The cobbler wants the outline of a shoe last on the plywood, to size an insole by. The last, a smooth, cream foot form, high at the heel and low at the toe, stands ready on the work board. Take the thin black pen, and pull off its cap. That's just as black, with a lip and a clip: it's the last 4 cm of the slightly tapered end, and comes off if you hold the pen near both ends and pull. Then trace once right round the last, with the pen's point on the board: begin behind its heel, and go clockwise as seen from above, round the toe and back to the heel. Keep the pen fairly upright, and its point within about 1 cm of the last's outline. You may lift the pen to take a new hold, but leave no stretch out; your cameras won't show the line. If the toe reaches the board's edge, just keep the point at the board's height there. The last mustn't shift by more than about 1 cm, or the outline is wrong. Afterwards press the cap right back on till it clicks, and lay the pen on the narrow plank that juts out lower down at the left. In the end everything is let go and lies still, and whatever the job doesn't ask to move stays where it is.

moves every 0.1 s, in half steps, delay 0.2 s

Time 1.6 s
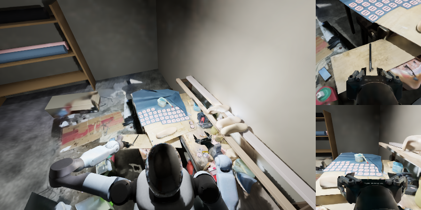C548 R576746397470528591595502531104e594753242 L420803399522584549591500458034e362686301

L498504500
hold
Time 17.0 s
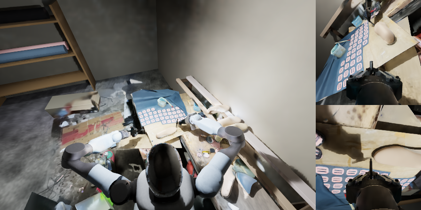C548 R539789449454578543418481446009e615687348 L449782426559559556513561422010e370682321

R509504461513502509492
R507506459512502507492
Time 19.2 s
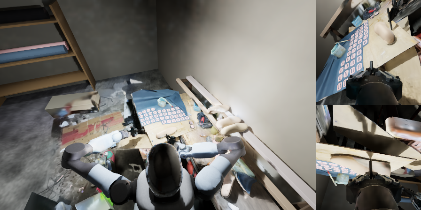C548 R507788412456550574417508445009e618705344 L449782426559559556513561422010e370682321

R430498476494500493492
R431500477495498487492
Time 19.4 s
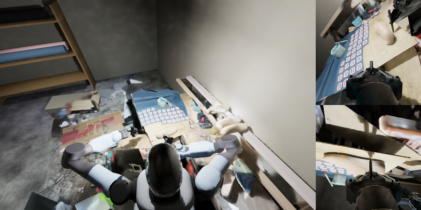C548 R501788411456552573417508445009e613706348 L449782426559559556513561422010e370682321

R435496487496500484492e433526547
R444496499498502482492e432522543
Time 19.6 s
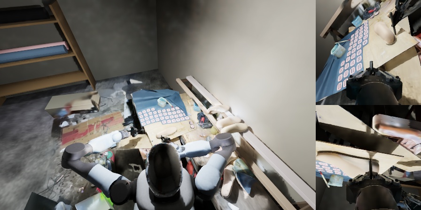C548 R494788408459555572417510445009e607708353 L449782426559559556513561422010e370682321

R454500507494502483492
R460500512492502483492
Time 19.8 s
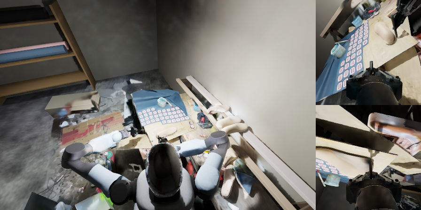C548 R489788408463559572418515445009e600710358 L449782426559559556513561422010e370682321

R469496524492504485492
R471496523490504486492
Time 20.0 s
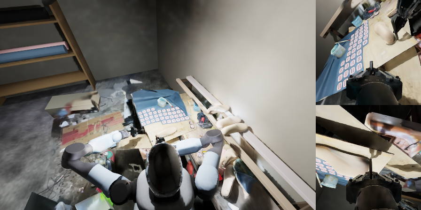C548 R484788408468563571418519445009e594711362 L449782426559559556513561422010e370682321

R479496532487506489492
R479496534486504491492
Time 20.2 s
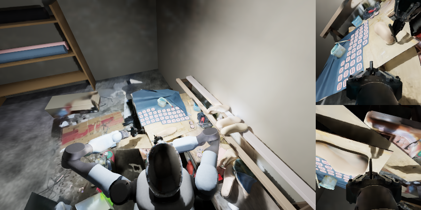C548 R481788410472567569419522446009e588710365 L449782426559559556513561422010e370682321

R487498538486504491492
R490500537484504494492
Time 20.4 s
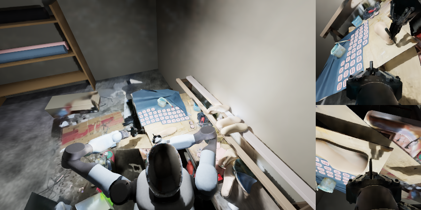C548 R479789412476572565419522446009e584709368 L449782426559559556513561422010e370682321

R494498534483504498492
R499498531485504499492
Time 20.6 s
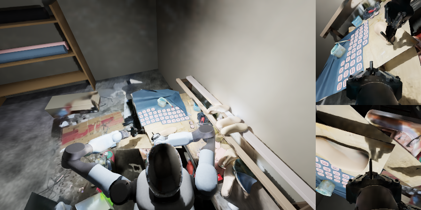C548 R478789416479576561419521446009e581707369 L449782426559559556513561422010e370682321

R496488519492502500492
R493480506
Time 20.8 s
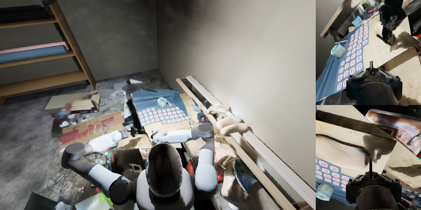C548 R478789419481580557418519446009e580706370 L449782426559559556513561422010e370682321

R491484498
R495494495
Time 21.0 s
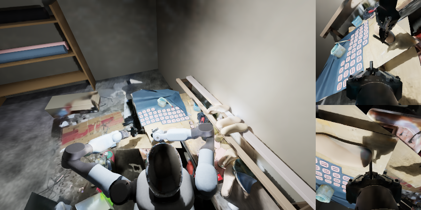C548 R478788421481581555418518446009e579705370 L449782426559559556513561422010e370682321

R497500495
R497500495
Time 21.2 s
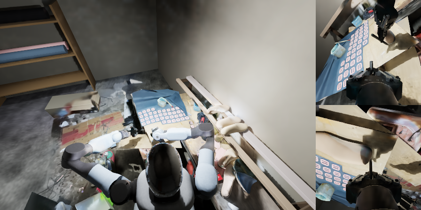C548 R478786421481581555418518446009e579704370 L449782426559559556513561422010e370682321

R497500495
R497500495
R497500497
hold
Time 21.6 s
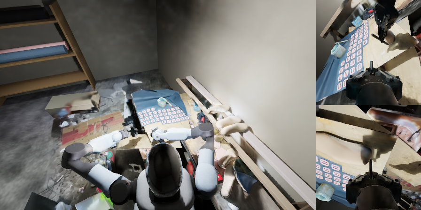C548 R477786421481581555418517446009e579704370 L449782426559559556513561422010e370682321

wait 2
R496486501 L502498500
R493472504 L502496500
R485440508 L507490496498502499491
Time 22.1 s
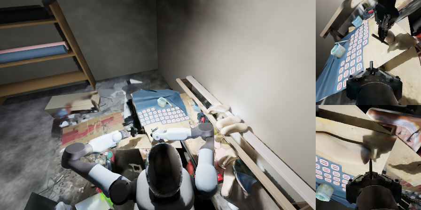C548 R477786420481582555418517446009e579704370 L449782426559559556513561422010e370682321

R483420506 L512486491496502499491
R492422508500500502492 L516480490493502498491
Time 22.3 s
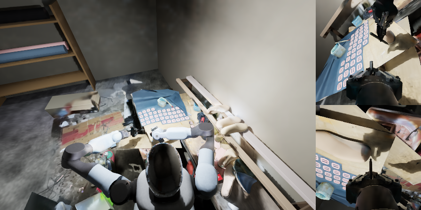C548 R476782421481582554418517446009e578702371 L449782425559559555513560421010e370682321

R508440506499502502492e512448499 L520478489493502498491
R524462505484514510492e525456494 L522474489491502498491
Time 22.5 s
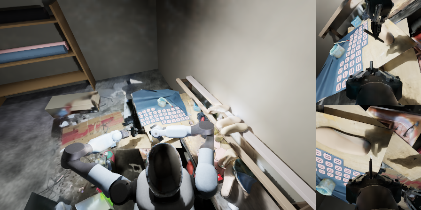C548 R475774421481582554418517445009e578698371 L450781424560560554513559420010e370681321

R527470508471522517492 L527472483489502498491
R530478513460534524492 L531466482487502499491
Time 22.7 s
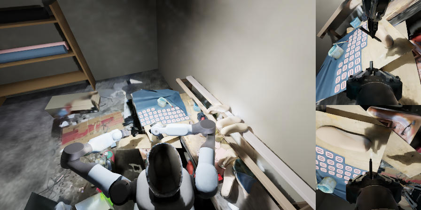C548 R475769420480583551417513446009e579694371 L452779423560561551513556418010e370680320

R529482511455540527492 L536466479483504498491
R531486511453544526492 L539464482481504498491
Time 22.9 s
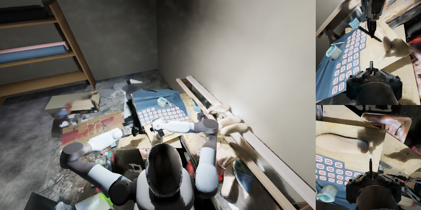C548 R478767420478588542412500453009e582691370 L454777421560564548513552415010e370678320

R532490507452546524492 L539466482481504498491
R534492506454548523492 L537468483483504498491
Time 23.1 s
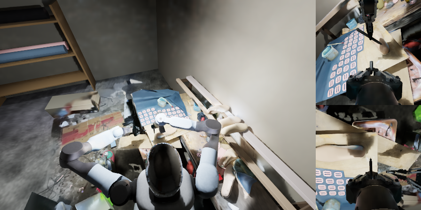C548 R480765419474592529407484467009e585692369 L457774419561566543512545412010e371676321

R538494505456552523492 L534474486481504498491
R542496502460554524492 L530480489481504498491
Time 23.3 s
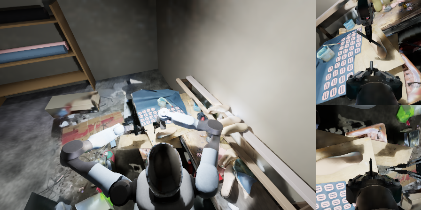C548 R482764418470594516405472487009e587692368 L461771417562569537512539409010e372674322

R541496500463556525492 L526482496485502497491
R540500497469558526492 L522486497489502498491
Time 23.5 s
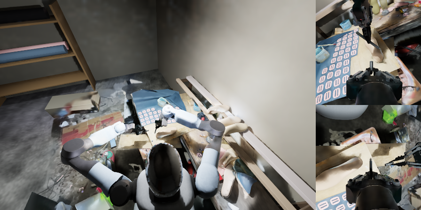C548 R486763418464593508408463510009e591694366 L464769415563571531510532406010e373673324

R538500495475560526492 L522488497492502500491
R534502488482558529492 L522488499
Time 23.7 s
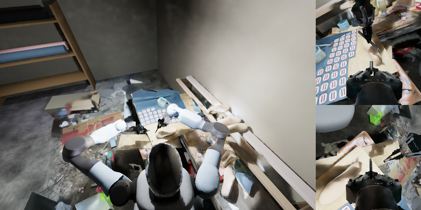C548 R490762418456590504416457534009e597697363 L467768414564572527510526404010e375672326

R532502486487558532492 L520490499
R525506484494554536492 L516494498
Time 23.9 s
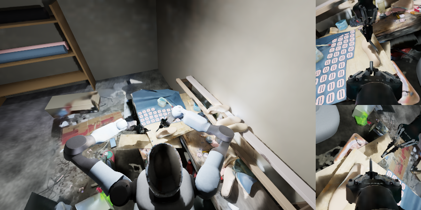C548 R493762418448585508431452555009e605700357 L469767414564573524509524403010e376671328

R520506487499552537492 L514496499
R513508485499538531492 L510496500
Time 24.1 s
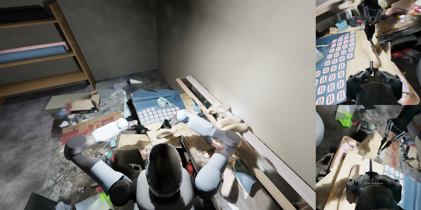C548 R496761418440578518451447569009e613703349 L470766414564573524510524403010e376670328

R508504490502528524492 L506498499
R499504496501516514492e513528470 L504498499
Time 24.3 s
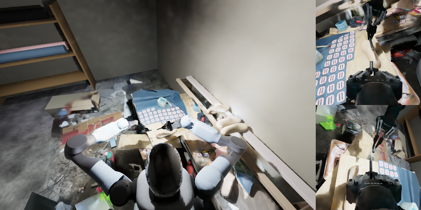C548 R498761417434569529472441576009e620707341 L471766414564573524509524403010e377670329

R493506496499506504492e502522489 L504498499
R494504499 L504498499
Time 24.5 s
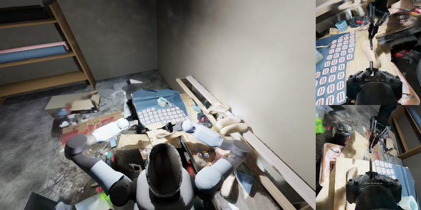C548 R498761417432564536483439577009e622709337 L471766414564573524509524403010e377670329

L504498499
R502504501
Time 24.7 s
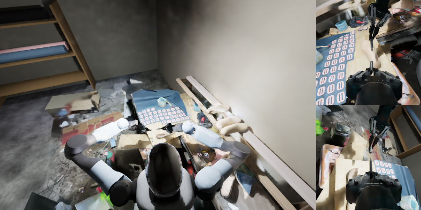C548 R497762416431563536485439578009e622711336 L471766414564573524509524403010e377670329

R502504501
R502504501
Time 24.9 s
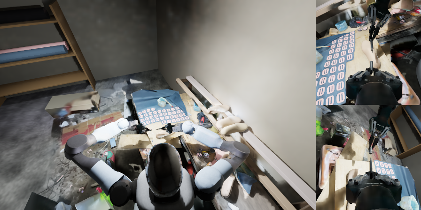C548 R497762416431563536485439578009e622712336 L471766414564573524509524403010e377670329

R502502501
hold
hold
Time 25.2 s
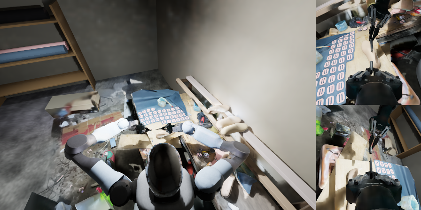C548 R497762416432563537485439578009e622712336 L471766414564573524509524403010e377670329

R494504501500504498492
R487506499499506496492
R476504493499504496492
R474504496
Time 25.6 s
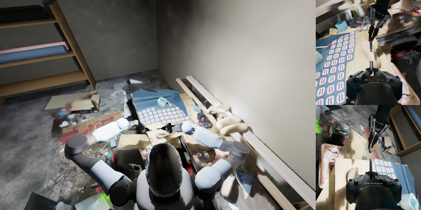C548 R497763417433564538487439578009e622712337 L471766414564573524509524403010e377670329

R473502498
R472504496
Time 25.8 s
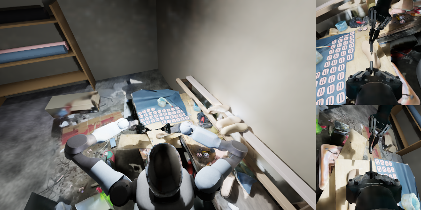C548 R494763417435565539487440579009e620713338 L471766414564573524509524403010e377670329

R470502497
R470502497498500500492
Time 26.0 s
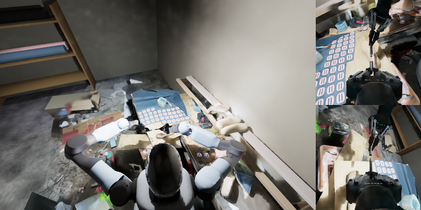C548 R492764416435565539487440579009e619713340 L471766414564573524509524403010e377670329

R475504498
R479502499
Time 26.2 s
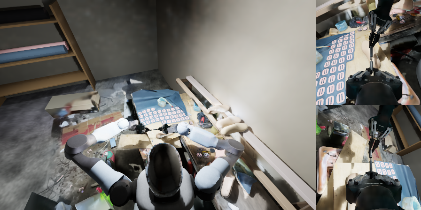C548 R489764416435565539487440579009e617714342 L471766414564573524509524403010e377670329

R484502500
R485502499
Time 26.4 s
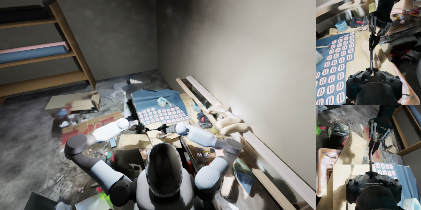C548 R486764416435565539487440579009e615715343 L471766414564573524509524403010e377670329

R483502498
R481502496 L503498497
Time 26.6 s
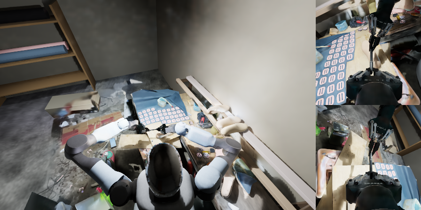C548 R485765416435565539487440579009e615715344 L471766414564573524510524403010e377670329

R478500495 L505498497
R480500494 L507496496
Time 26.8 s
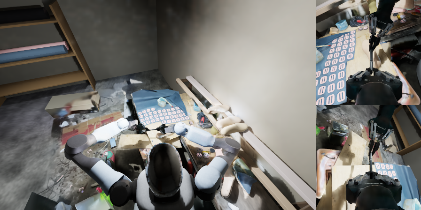C548 R485765416435566539488440579009e614716345 L470766414563573525510524403010e377670329

R482498494 L509496494
R484496494 L511494493
